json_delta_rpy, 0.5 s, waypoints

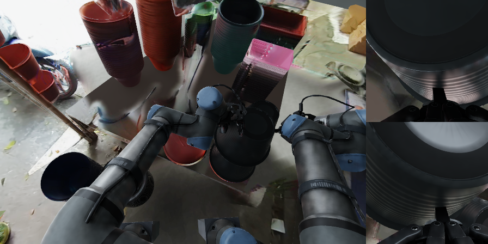R 425 -463 397, 31 37 -88, 95 -19 26, 0. L 471 -241 396, 15 -45 -88, -95 18 -26, 0. Camera 126 -4 1070, 47 -4 -88, -4 -100 2

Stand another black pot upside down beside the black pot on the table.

{"right": {"position": {"x": 26.5, "y": 6.9, "z": 12.4}, "rotation": {"roll": 0.5, "pitch": -0.1, "yaw": 0.7}}, "left": {"position": {"x": 17.9, "y": 2.1, "z": 13.9}, "rotation": {"roll": -0.2, "pitch": 0.1, "yaw": 0.3}}}
